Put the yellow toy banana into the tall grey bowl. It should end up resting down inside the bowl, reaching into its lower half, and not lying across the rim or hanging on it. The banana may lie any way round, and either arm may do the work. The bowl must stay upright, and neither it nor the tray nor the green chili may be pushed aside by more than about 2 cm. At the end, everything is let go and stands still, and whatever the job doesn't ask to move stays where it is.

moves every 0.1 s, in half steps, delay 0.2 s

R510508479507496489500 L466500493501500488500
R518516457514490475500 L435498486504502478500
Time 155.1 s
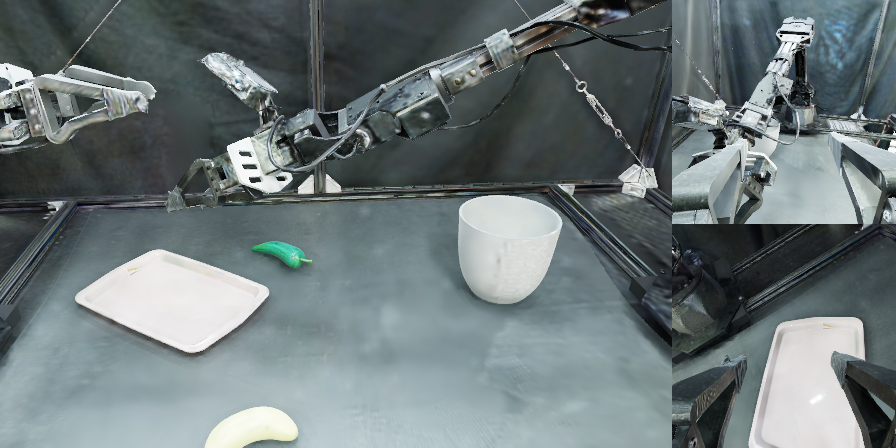C528 R455573402410542509526537589067 L459533376598490518517488402068

R531520424523480460500 L429498486506502474500
R533510398528472454500 L437498487506502474500
R531498390526466454500 L457502490506500482500
R533494394524464454500 L472500496505500488500
R535496399522462456500 L488504499
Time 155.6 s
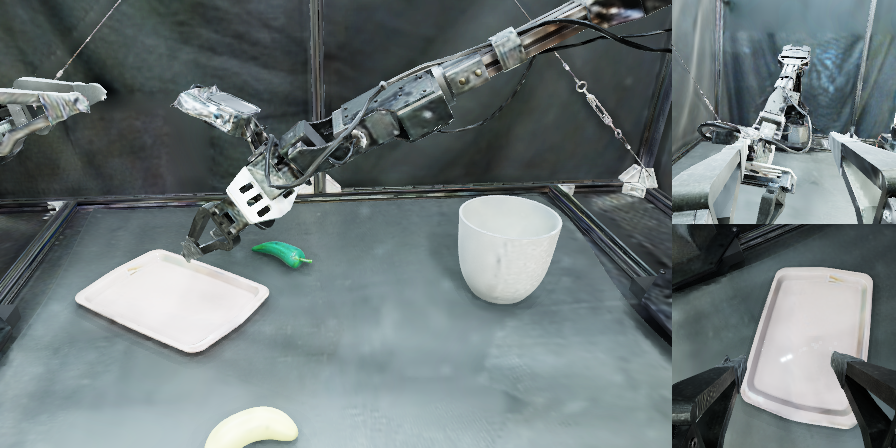C528 R463584387427568506520513597067 L446532373595472517514488402068

R535504401520460456500 L496502500
R535514401516456453500
R535518399514454453500
R535518401510452455500
R534516403508450456500
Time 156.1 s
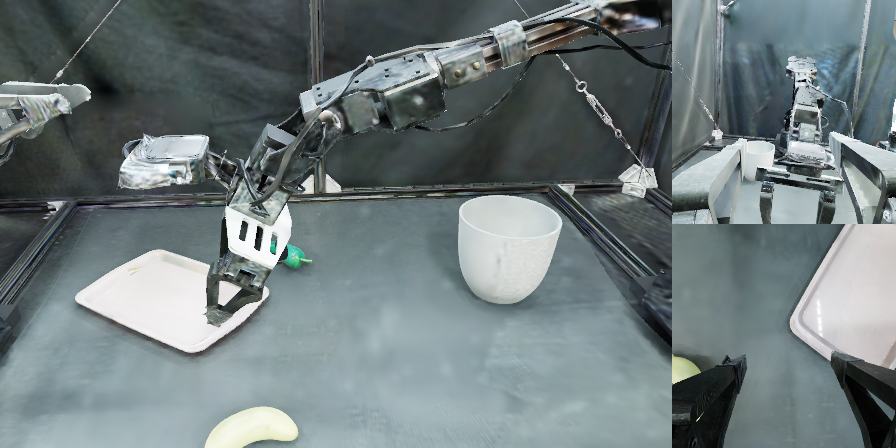C528 R471587367456590500489495599067 L444532373594470516513488402068

R532514412505454462500
R527510422503460468500
R517502443500470478500
R509496461499480486500
R502490478498490496500
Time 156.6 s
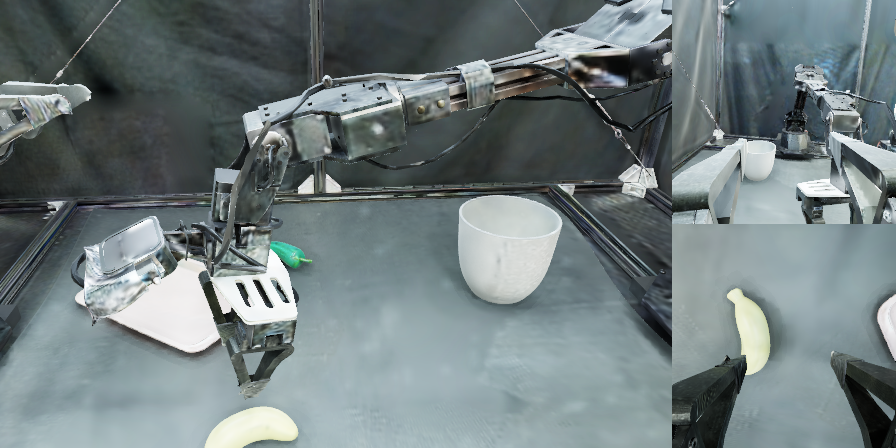C528 R479593350485599495456498590067 L444532373594470517514488402068

R497488488
R495488492
R495486492
R495486492
R495486492
R497490494
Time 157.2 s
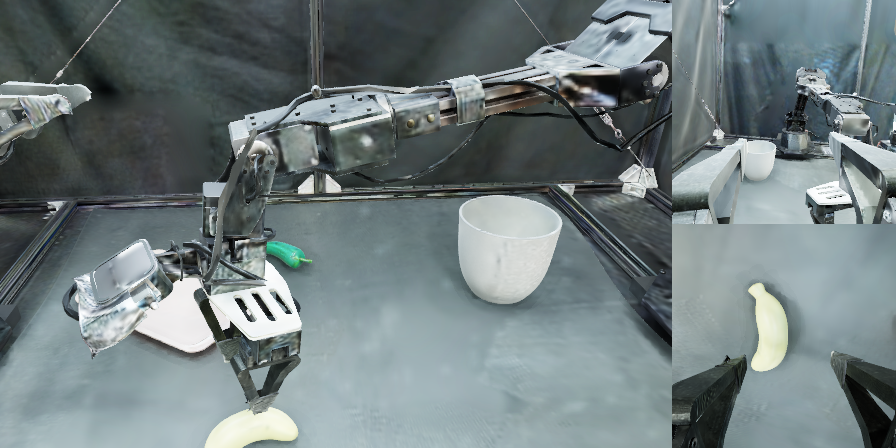C528 R479593348488599494453499588067 L444532373594470517514488402068

R498492496
R498494498
R498494498
hold
hold
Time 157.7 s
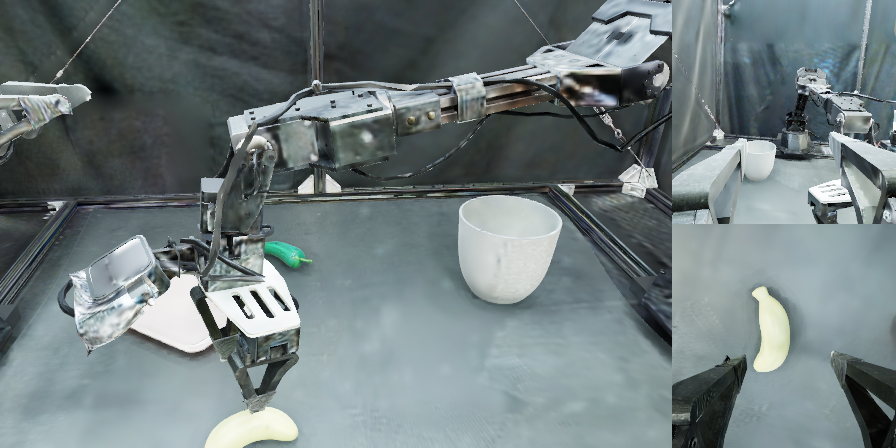C528 R479592347487599494452499588067 L444532373594470517514488402068

hold
R500518496
R501536492
R503558488
R509576489500502496500
R511574491
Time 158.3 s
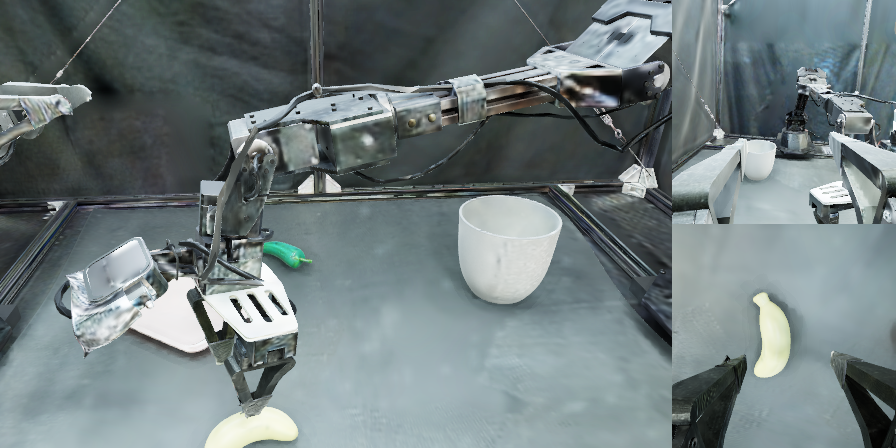C528 R478595346485599493452499587067 L444532373594470517514488402068

R511566493
R508550495
R508538495
R510528499500502496474
R510522499500502496474
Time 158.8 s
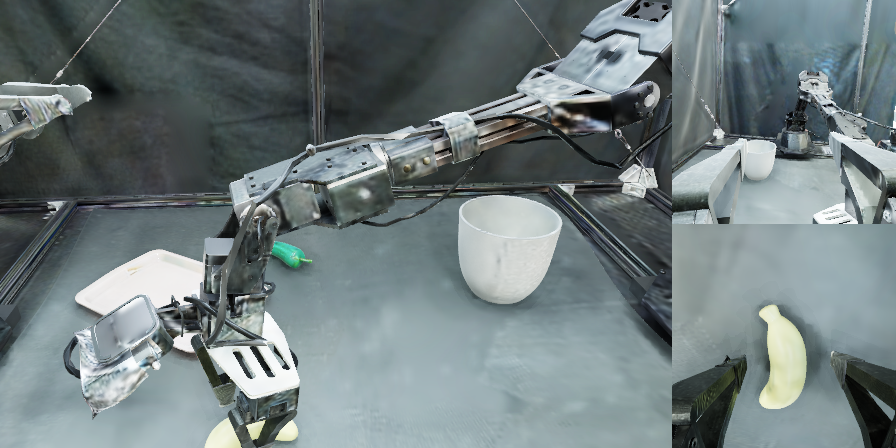C528 R478605344486599493452499588067 L444532373594470517514488402068

R510518505502502496485
R510518503
R508514501
R508514503
R504508502
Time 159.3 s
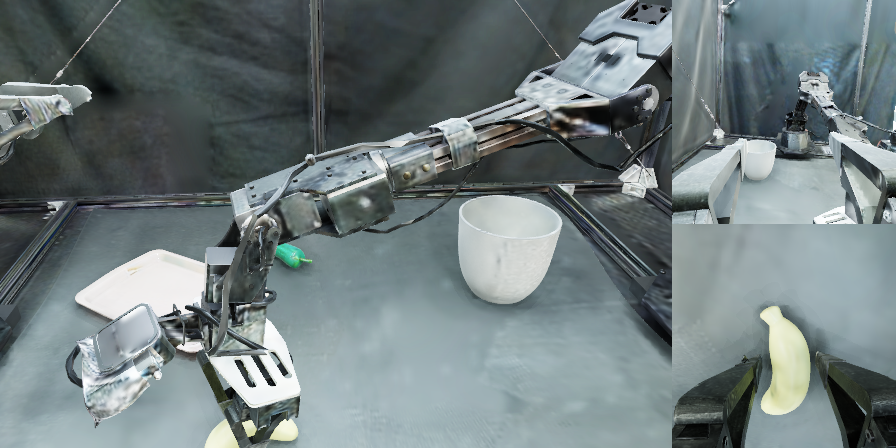C528 R479607344486599493452499588042 L444532373594470517514488402068

R502502502500500500460
R502504502500500498460
R502504502500500498472
R501504506500500498473
R499504506500500498474
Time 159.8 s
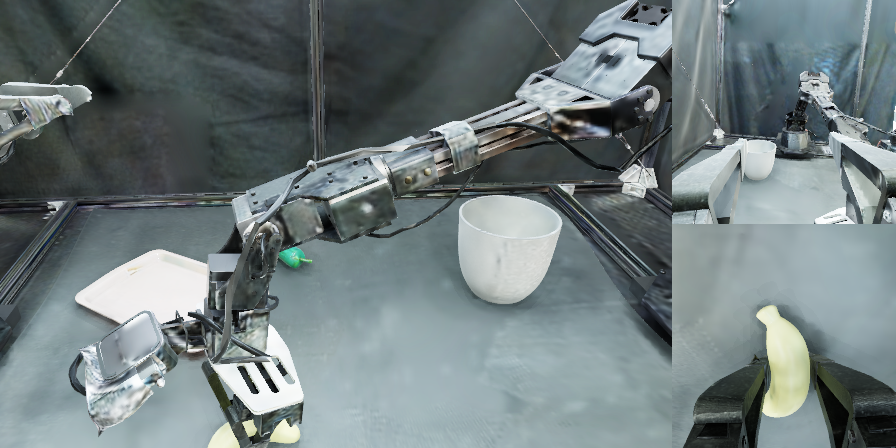C528 R479607343487599493452500588027 L444532373594470517514488402068

R499504506500502498474
R499502506
R500502504
R500504504
R500504502
R500502502
hold
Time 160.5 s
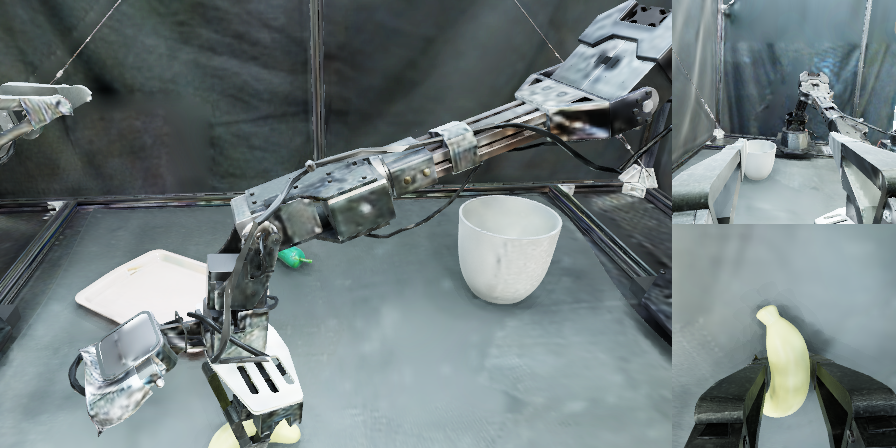C528 R480607343487599493452500588026 L444532373594470517514488402068

R500504504
hold
R504474504
R508448503
R532416527500506498490
R552386549500512500490
R574388573500520498490
R591410588503524494490
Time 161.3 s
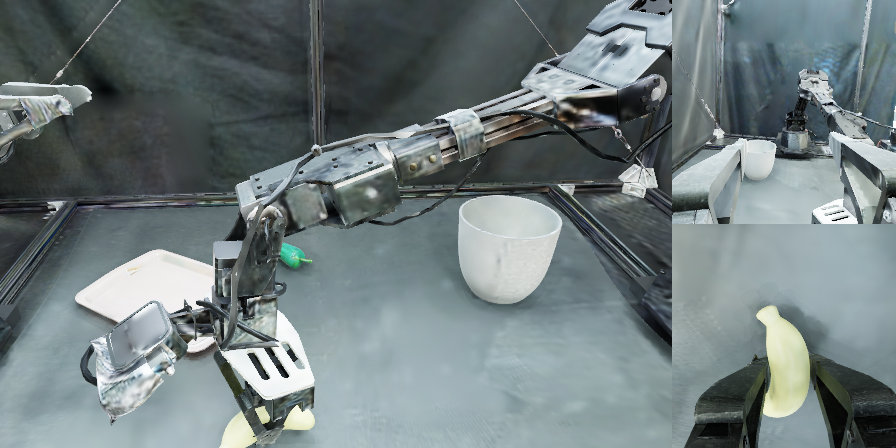C528 R486600347492600495455501589026 L444532373594470517514488402068

R602432595503526492490
R604436595503528492490
R607438591503530494490
R607444591502530496490
R609448592502532498490
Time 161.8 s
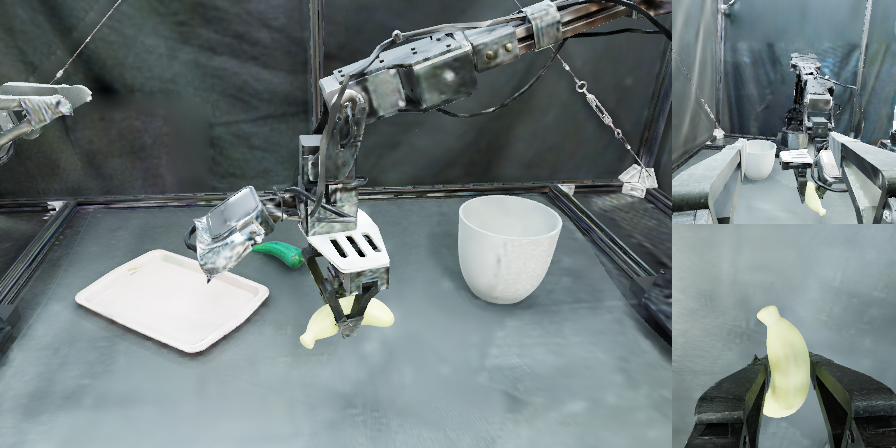C528 R507586367499600498474502597026 L444532373594470517514488402068

R609454592502534498490
R610458594502538498490
R612462594502542498490
R612468594502546500490
R612474594502548502490
